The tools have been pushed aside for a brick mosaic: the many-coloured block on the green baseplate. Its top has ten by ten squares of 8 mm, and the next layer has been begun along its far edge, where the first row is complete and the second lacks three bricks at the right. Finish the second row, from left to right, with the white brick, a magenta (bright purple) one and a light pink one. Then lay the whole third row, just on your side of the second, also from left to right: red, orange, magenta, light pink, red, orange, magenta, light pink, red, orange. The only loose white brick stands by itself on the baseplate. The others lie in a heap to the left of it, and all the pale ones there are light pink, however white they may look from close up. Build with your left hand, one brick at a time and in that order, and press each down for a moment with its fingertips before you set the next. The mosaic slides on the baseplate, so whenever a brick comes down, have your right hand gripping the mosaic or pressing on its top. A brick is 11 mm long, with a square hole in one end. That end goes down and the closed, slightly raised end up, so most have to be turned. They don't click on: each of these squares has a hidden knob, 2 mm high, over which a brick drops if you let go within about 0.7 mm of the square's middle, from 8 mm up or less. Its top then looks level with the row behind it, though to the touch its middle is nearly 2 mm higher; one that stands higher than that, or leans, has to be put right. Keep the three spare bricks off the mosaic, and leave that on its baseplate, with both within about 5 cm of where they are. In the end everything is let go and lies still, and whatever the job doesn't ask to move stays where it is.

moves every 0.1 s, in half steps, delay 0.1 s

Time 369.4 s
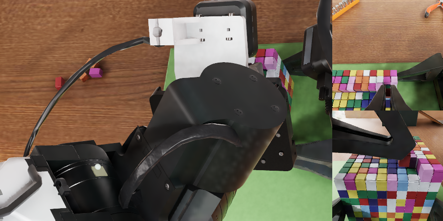C556 R457666335402514517517500598081 L458654337514557581598500483006

L498504509
L500504508
L499504506
L499502506
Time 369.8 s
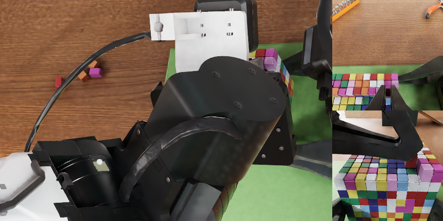C556 R457666335402514517517500598081 L458654339514557581598501483006

L499502504
L499502504
hold
hold
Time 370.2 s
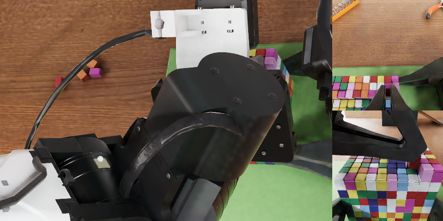C556 R457666335402514517517500598081 L458655339514557581598501483006

hold
hold
hold
hold
L498500498
hold
hold
hold
hold
hold
hold
L496500499
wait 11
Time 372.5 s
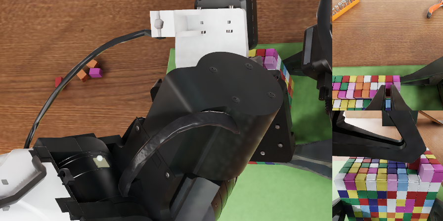C556 R457666335402514517517500598081 L458655339514557581598501482006

hold
hold
hold
hold
hold
L502500500
hold
hold
hold
hold
hold
hold
L502502500
hold
hold
hold
hold
L502500500498502500500
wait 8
L502500502
hold
hold
hold
hold
hold
hold
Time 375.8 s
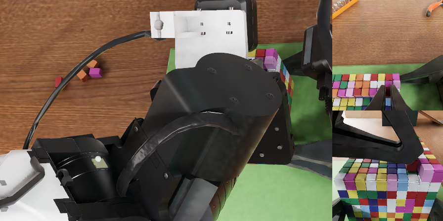C556 R457666335402514517517500598081 L458655339515558580598500482006

L500498502
L500496502
L500496502
L500496502
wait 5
L500498502
L500500502
hold
hold
hold
hold
L500500500500500500514
L500500500500500500505
hold
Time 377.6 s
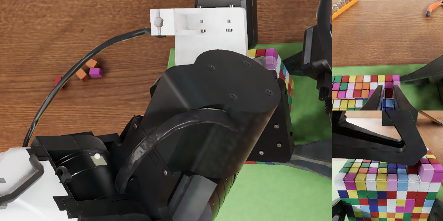C556 R457666335402514517517500598081 L458655339515558580598501482013

hold
hold
hold
L500498500500500500489
